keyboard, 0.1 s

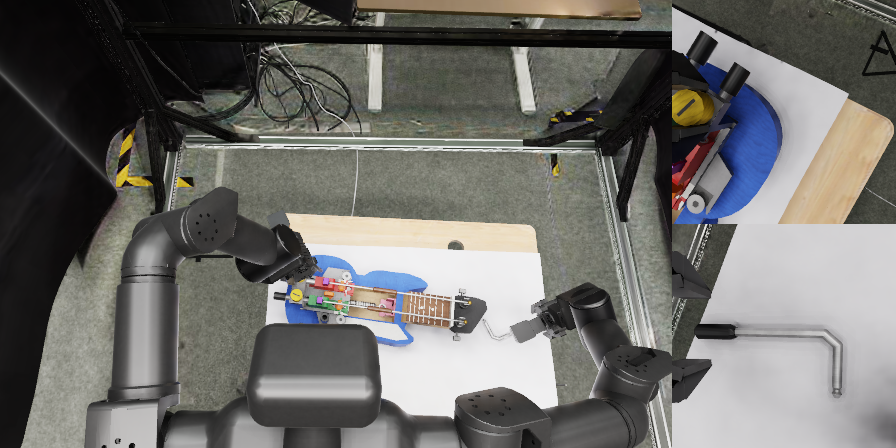R 583 1299 216, 13 99 5, -39 0 92, 54. L -72 1213 316, 0 100 0, 91 0 42, 31. Camera 1364, 2 93 36, 100 -2 0

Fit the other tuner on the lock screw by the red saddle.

L> d1 f1 s2 x6
